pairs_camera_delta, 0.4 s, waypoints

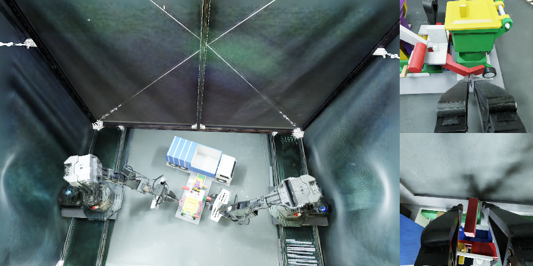R 50 340 1205, -40 4 92, -43 87 -22, 23. L -112 328 1155, 85 44 29, -30 85 -43, 0. Camera 1257, 3 -44 -90

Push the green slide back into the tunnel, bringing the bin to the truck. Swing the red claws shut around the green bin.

R: position x=-9 y=+10 z=-10 rotation rx=-0.1 ry=-0.8 rz=-0.2 grip=-1 | L: position x=+0 y=+0 z=+0
